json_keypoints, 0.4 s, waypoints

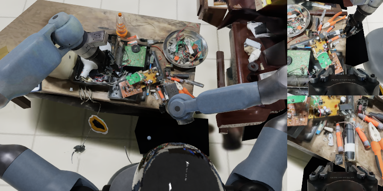R 392 -67 13, 32 9 -94, 26 -97 -1, 30. L 467 133 227, -5 -42 -90, -99 11 0, 25. Camera 44 48 1061, 36 -1 -93, -4 -100 0
{"right": {"points": [354.5, -77.8, 126.7, 385.9, -43.0, 13.5, 398.7, -90.9, 13.2]}, "left": {"points": [472.9, 184.1, 335.2, 444.4, 135.7, 226.7, 489.3, 130.7, 226.6]}}

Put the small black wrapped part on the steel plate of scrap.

{"right": {"points": [354.6, -77.2, 122.0, 386.3, -42.9, 8.8, 399.0, -90.0, 8.6]}, "left": {"points": [472.8, 183.7, 335.2, 444.6, 135.5, 226.7, 489.2, 130.4, 226.6]}}
